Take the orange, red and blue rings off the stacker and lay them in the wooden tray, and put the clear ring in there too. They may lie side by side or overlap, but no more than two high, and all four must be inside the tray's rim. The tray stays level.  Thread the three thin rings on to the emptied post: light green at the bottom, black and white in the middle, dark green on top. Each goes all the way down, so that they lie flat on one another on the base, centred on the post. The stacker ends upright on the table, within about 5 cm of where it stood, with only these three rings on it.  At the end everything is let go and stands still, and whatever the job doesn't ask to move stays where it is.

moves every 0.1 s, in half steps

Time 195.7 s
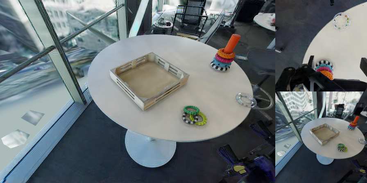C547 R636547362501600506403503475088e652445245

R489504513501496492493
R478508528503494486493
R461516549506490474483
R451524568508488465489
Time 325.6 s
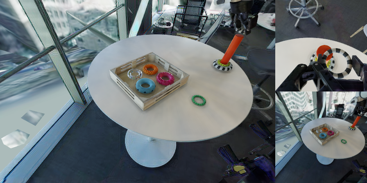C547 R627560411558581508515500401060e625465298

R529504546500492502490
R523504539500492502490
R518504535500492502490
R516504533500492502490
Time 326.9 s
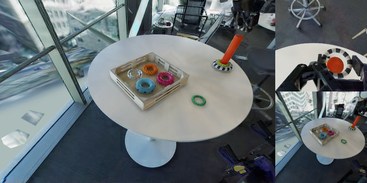C547 R633560418557581509516500401060e626468302

R505504512500494502490
R505504508
R504502504
hold
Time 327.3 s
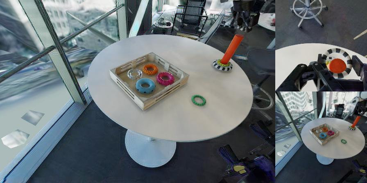C547 R633561419557582511519500402060e627469302

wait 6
R495510486
R490520477
R490530477
R489536481
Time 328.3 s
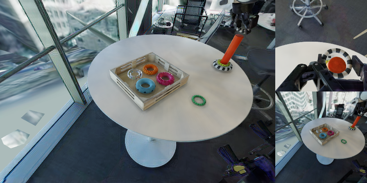C547 R633563418556582510520499402060e626469302

R493538486
R495538492
R498542496503504490490
R500544500507504481490
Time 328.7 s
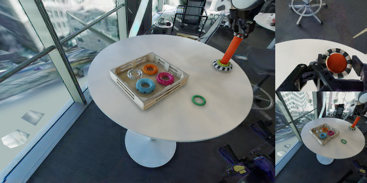C547 R632569417557582510520498402060e625470303

R500558502508502471490
R500570506511502463490
R499582510510502469490
R499588514508502477490
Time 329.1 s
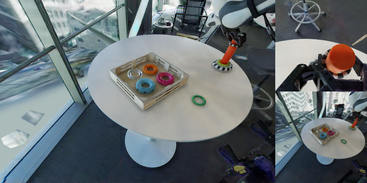C547 R631581416566575511519497402060e620476307

R501574518509502485490
R506572522509500489490
R507574520509500491490
R505562518508500493490
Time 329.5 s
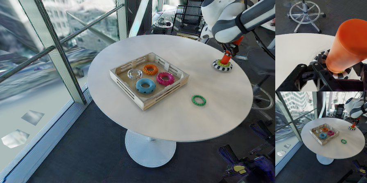C547 R631594416568573511519497402060e618483311

R503558516508500493490
R501552516508500493490
R503546516508500493490
R505542516508500493490
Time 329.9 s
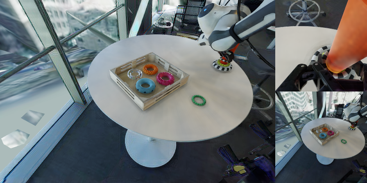C547 R631603416568573511519497402060e616488314

R505526516508500493490
R505512516508500495490
R505500516508500495517
R505494514508500495517
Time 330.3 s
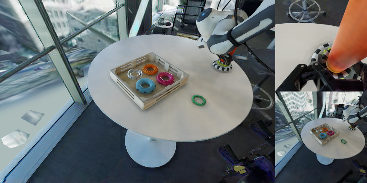C547 R631606417568573511519497402064e615491315

R482486501508500495517
R461480489508500495508
R436476474506502496500
R421468461504502496500
